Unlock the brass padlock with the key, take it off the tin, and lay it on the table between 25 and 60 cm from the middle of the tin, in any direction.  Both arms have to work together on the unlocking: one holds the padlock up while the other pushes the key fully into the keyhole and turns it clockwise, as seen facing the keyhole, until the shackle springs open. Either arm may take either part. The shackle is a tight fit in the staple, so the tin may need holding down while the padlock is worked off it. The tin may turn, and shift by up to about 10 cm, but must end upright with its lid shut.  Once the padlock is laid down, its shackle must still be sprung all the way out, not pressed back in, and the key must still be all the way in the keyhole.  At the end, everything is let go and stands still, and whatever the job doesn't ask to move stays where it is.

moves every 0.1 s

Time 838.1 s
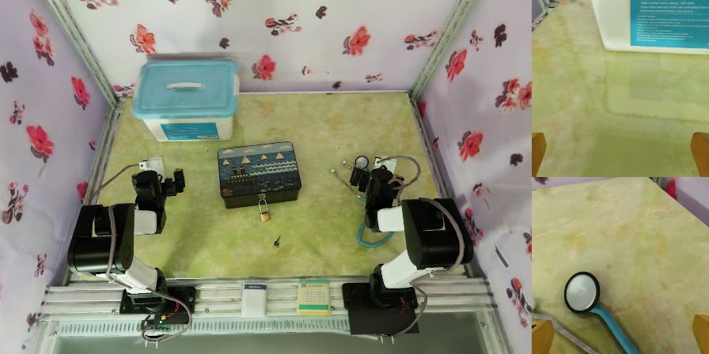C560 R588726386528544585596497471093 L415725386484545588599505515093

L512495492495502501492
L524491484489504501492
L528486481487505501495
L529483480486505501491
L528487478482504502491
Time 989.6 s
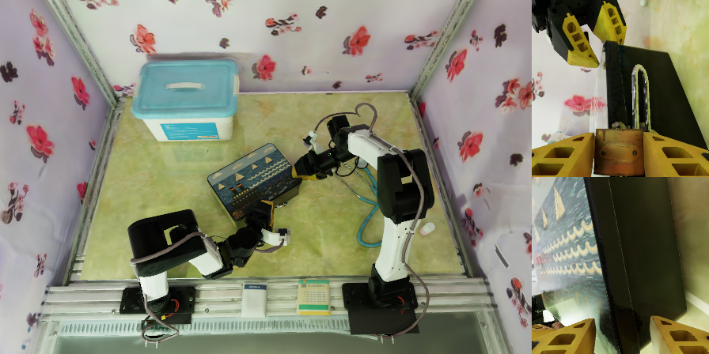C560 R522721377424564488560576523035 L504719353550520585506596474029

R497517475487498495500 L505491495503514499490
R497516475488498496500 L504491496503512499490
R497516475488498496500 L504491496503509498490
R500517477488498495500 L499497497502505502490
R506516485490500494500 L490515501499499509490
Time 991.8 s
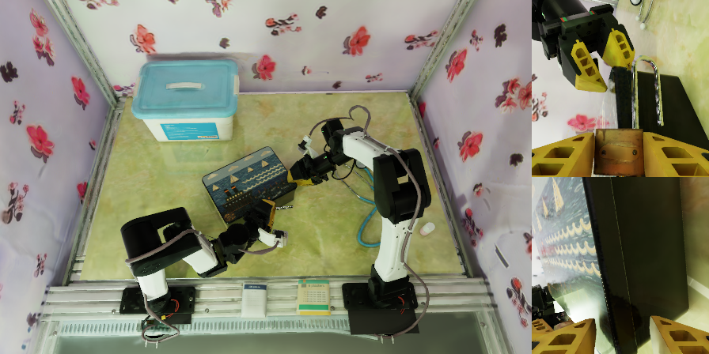C560 R518721373422560482557580520034 L505716352560517578505597475029

R510515492495501493500 L501498500
R510515492495501493500
R510515493495501493500 L501498500
R510515493495501493500
R510515493495501493500
R507505496497500496500 L497505497497497506490
R504494500500500500500 L493512495492493512490
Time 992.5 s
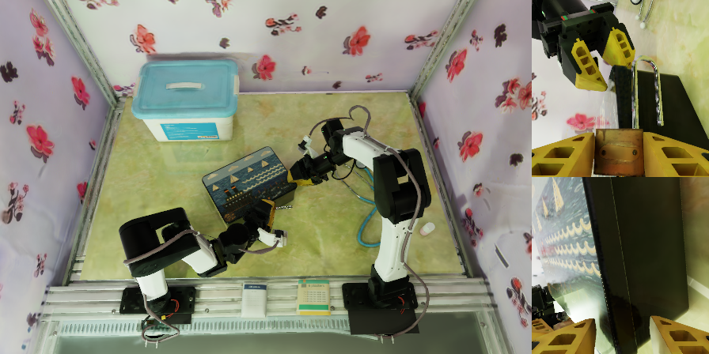C560 R518721372422560481557580520034 L505716351559519579504596474029

R509489501 L493505491489490512490
R514485502 L496499488488489511490
R522474506 L494490489487487508490
R527464511 L488487490485485506490
R533455516504501502500 L476491494484482504490
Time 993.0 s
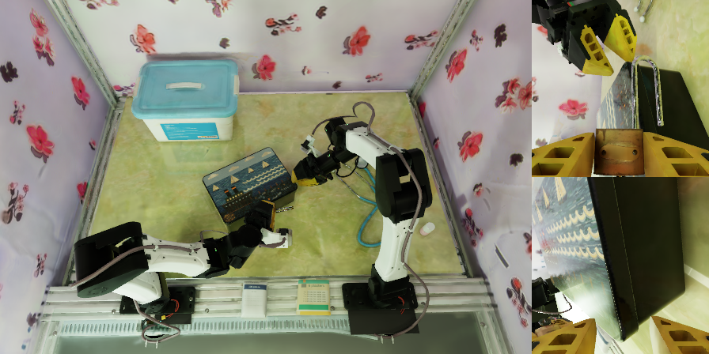C560 R523717372425562478559579518034 L504707346550530582507592462029

R536452516504501502500 L466496497483481503490
R528460510503500502500 L469504499486484504490
R526463505502500502500 L467504499485484503490
R527462504 L465499500484482501490
R527462506503501502500 L461492500483480499490
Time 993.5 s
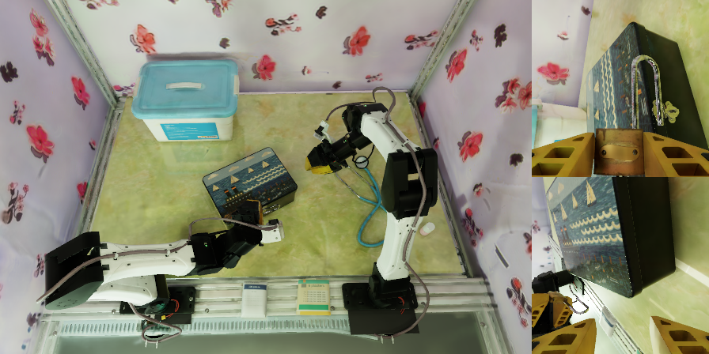C560 R532706375425562478559578518034 L494704345536544582519583448029

R526463507504501503500 L458488501483479497490
R519473503503501502500 L457488502483478496490
R512480502503500502500 L457490502482478495490
R509485502503501502500 L458493503483480493490
R508486504504501502500 L460497503483481491490
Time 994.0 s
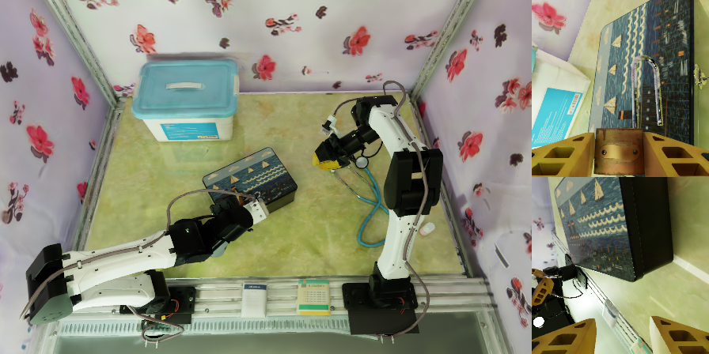C560 R536702375425562477559579518034 L480697347521554581545568442029

R508485506504502502500 L457506503484482490490
R508485506505502502500 L458511504485482489490
R506488506504502502500 L458514505486483488490
R504491503503502502500 L459520504485484489490
R500492501502501502500 L459525502484485489490
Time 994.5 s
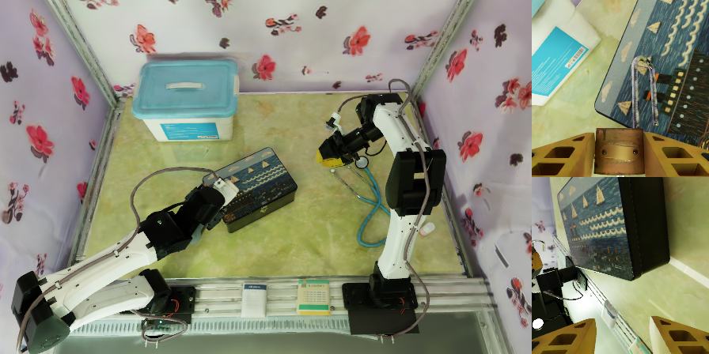C560 R538700377424562479559579519034 L462697352512561578572549451029

R499493501 L460526502484486489490
R498493500 L475521498487491493490
R498493500 L477520498488492492490
R499494500 L476521499488491490490
R499495500 L465521504487487488490
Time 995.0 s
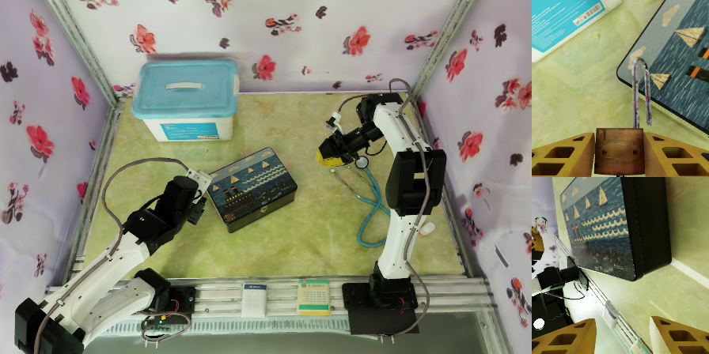C560 R538699377424561479558579519034 L447703355505568573587532464029

R499495500 L464518507488486487490
R500496500 L469517509491489486490
R500497500 L472519511493490486490
R500498500 L481518511495493488490
L484522512497495489490
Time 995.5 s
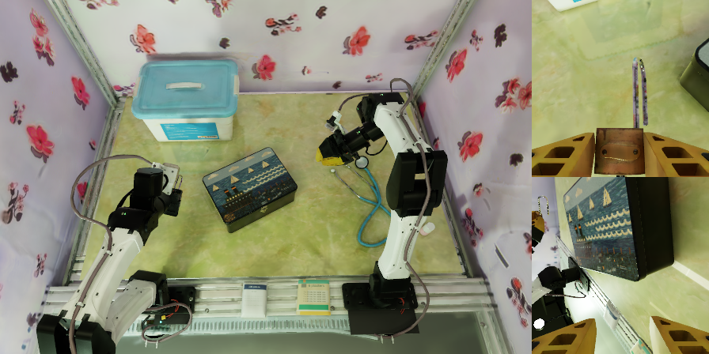C560 R537698377423561480558579520034 L430708359499574568598516485029

L485526512499495490490
L480532511499493491490
L488523510499496493490
L490522510500497493490
L489524510501496493490
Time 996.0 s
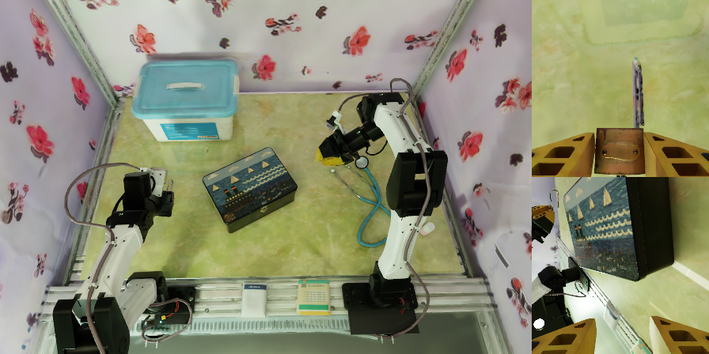C560 R537698377423561480558579520034 L423718360498576565600508495029

L487528507500496494490
L487530505499496494490
L489525507500497495490
L492520508501498495490
L494517506501499496490
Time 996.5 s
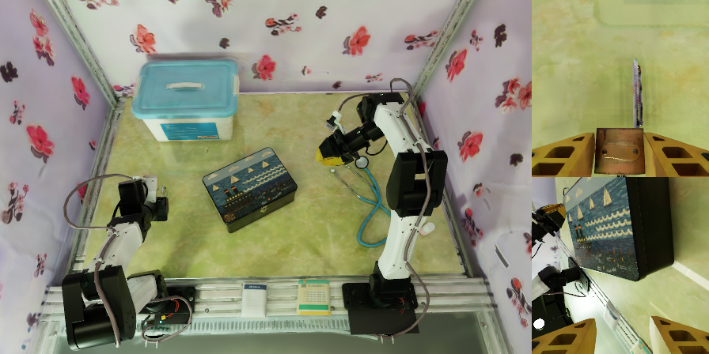C560 R537698377423561480558579520034 L415730360495578562600502506029

L495514505501500497490
L496513504
L497513503
L498512502499503499490
L498511501499503499490
